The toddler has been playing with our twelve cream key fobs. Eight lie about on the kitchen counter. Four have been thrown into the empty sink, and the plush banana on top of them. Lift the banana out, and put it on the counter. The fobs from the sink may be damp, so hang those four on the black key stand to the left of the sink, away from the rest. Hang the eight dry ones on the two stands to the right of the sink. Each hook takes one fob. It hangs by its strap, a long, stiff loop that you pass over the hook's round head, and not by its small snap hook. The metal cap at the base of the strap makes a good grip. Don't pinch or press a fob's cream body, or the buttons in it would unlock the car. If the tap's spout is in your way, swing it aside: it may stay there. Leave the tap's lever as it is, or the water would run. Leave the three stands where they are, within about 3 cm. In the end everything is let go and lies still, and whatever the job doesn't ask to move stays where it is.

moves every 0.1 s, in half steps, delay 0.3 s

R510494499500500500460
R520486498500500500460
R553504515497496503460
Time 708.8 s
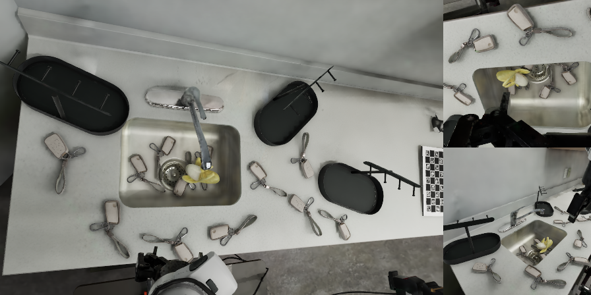C567 R533654219521596519403518517088e550569092

R587524533493490504460
R619554554483474511466
R636578572474460517475
R640596582468448525485
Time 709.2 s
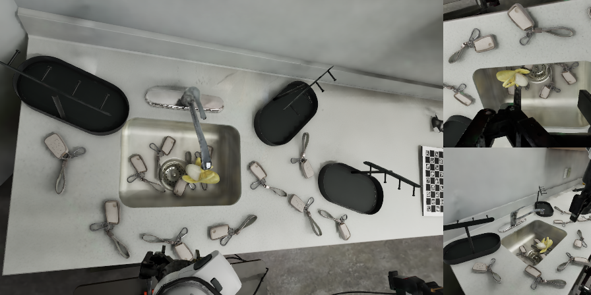C567 R535654220520596518403517516060e550568093

R640604590467438529495
R638598594473434532500
R637590599480432534500
R628582598489434535500
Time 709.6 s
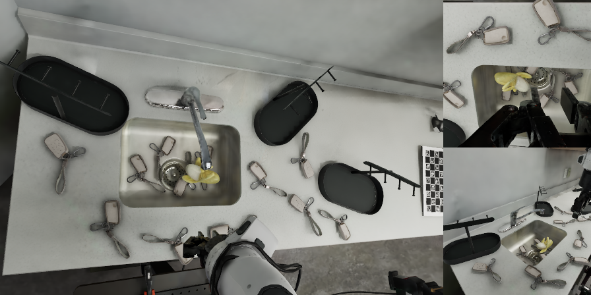C567 R554663227506599512400507495030e553562105

R620576596498436535500
R617568593509438533500
R617562587516438531500
R623556581525438529500
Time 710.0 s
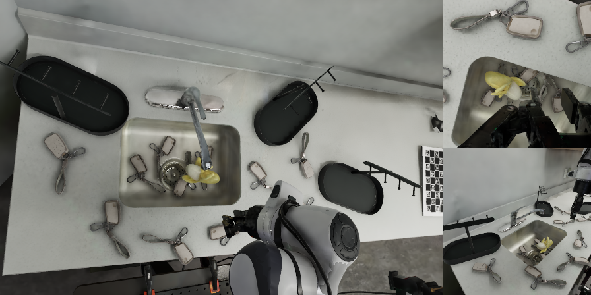C567 R573676236485599502408487463031e560554132

R626550576529440527500
R642546575536440526500
R653546572542440526500
R664548567548442523500
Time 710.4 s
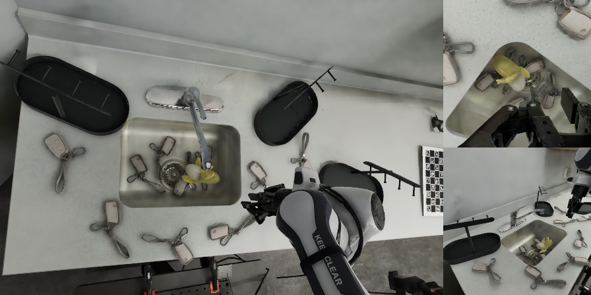C567 R590685246468595505427479436031e564555156

R670554558549446519500
R627568533537460515500
R583578511525472512500
R532572510515482507500
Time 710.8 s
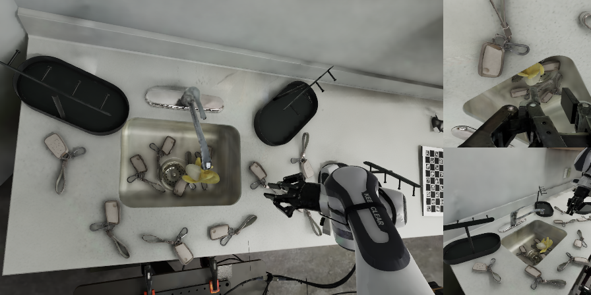C567 R612691253455588514450488414031e570563176

R504556516510488507500
R494528523507494504500
R500508525506496503500
R507496521507498502500
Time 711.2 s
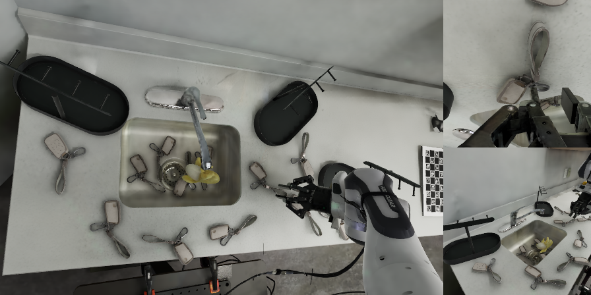C567 R625702252449584518462496408031e579572187

R512492519507500502500
R512494516507500502500
R511494514507500502500
R508496511
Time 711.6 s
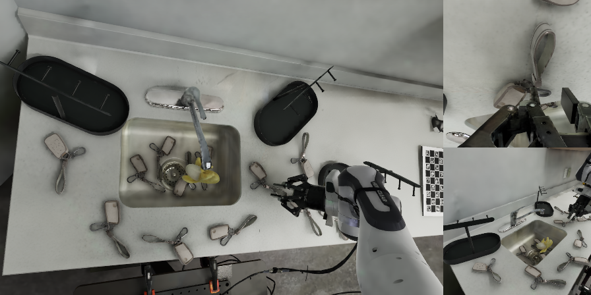C567 R623705253448584517464496407031e580574189

R504500507
R500502506
hold
hold
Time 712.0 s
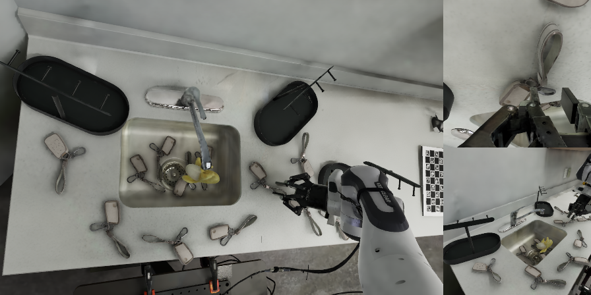C567 R624704254448583519464499407031e581575189

hold
hold
hold
hold
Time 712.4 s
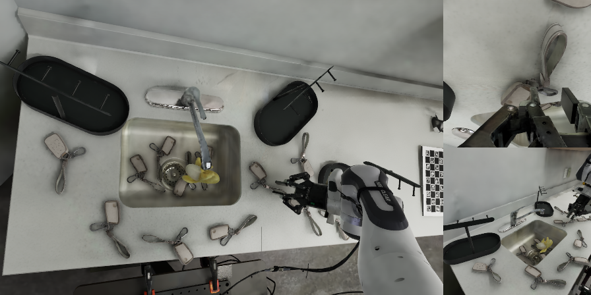C567 R624705255447583519464499407031e581575190

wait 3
R497508500
R494518503
R491530506
R487542507
R491544506
R497542506
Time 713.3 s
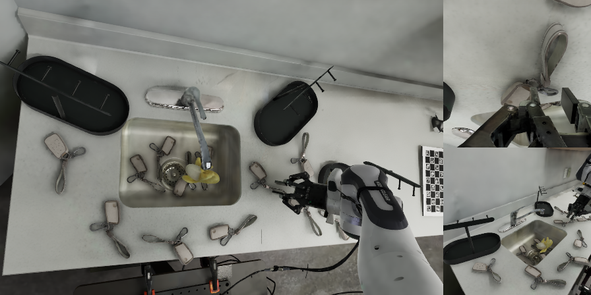C567 R624705255447582519464499407031e581576190

R503534506
R507524507500500494500
R510516507500502494500
R511512506500502494500
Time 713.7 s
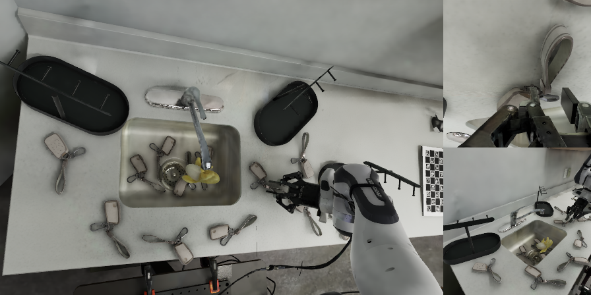C567 R621710255445581519465498406031e582578192

R511510506500502494500
R510510504500502494500
R510510504500502494500
R507508504
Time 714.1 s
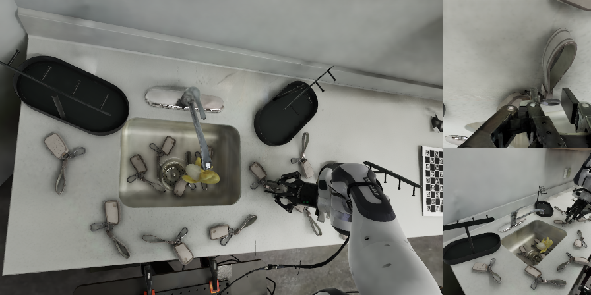C567 R621711256445581519465497406031e582579193

R504506501
hold
hold
hold
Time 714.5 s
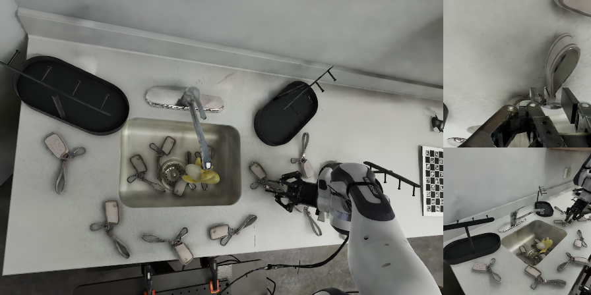C567 R622712256446582519464498407031e583579193

hold
hold
R499500499500500500469
R499500499500500500469
R499500499500500500472
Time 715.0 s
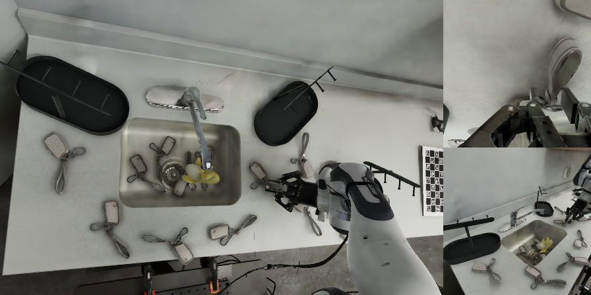C567 R622713256447583519464499407031e583579193

R499500499500500500482
R499500499500500500489
R499500499500500500490
R499500499500500500490
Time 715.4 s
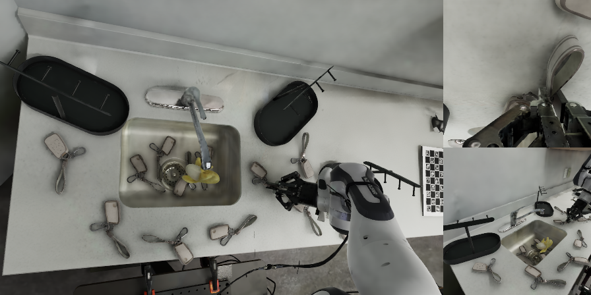C567 R622713256447583519464499407011e583579193

hold
hold
hold
hold
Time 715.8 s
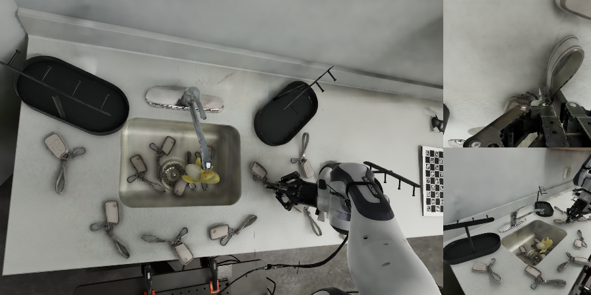C567 R622713256447583519464499407010e583579193

hold
hold
hold
hold
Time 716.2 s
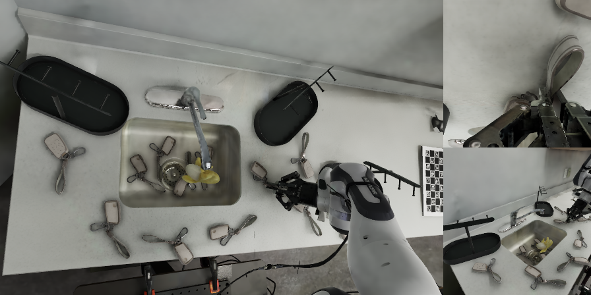C567 R622713256447583519464499407010e583579193

R499486499494506500490
R501472499489512500490
R507434499473532498490
R513398499460548496490
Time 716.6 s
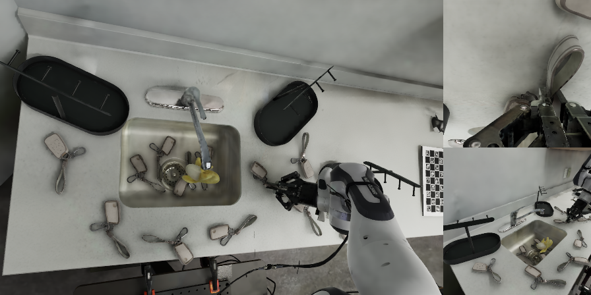C567 R622713256447583519464498407010e582579193

R523368498448566495491
R526350498441580493491
R535350494436592492491
R544360488435600493491
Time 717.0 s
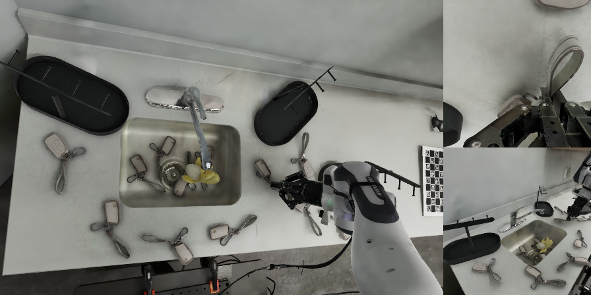C567 R624707257450585518448487415009e580576191

R564380486435608490491
R582398482435614490491
R602426479438620488491
R612448478441624485491
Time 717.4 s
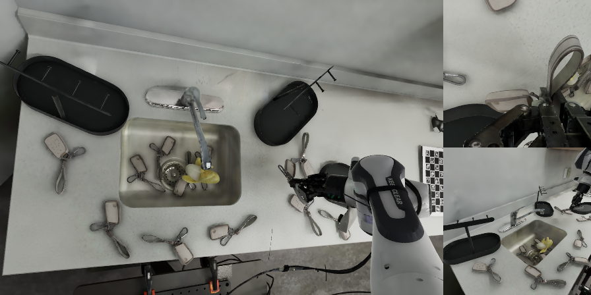C567 R631687258462591514415471455009e575569184

R619470477445628481491
R624488475448630478491
R625500477455632477491
R629506478461632471491
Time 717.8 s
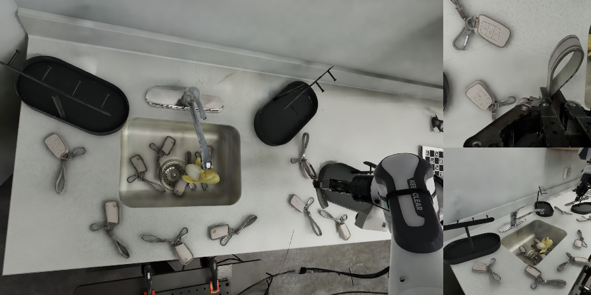C567 R645676256473596510407472522009e574567183

R632508478469634468491
R632508478477634467491
R631506477485636467491
R629504478494636467491
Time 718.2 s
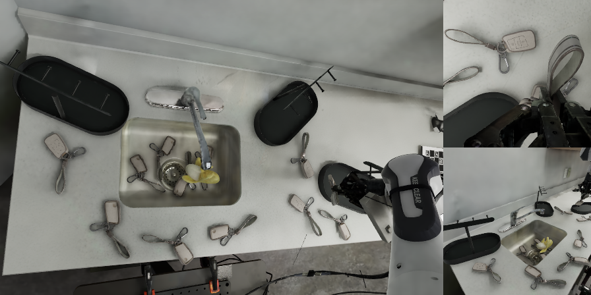C567 R662676252487599506442487580009e575571188

R628500477503636469491
R628498474512636469491
R629494470522634471491
R631490466527634471491
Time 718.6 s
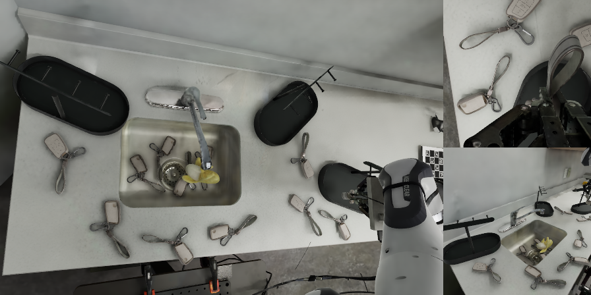C567 R680679247504600503507496600009e575576193

R632488459536632474491
R635486450541630477491
R641480442548624481491
R645472438553618483491
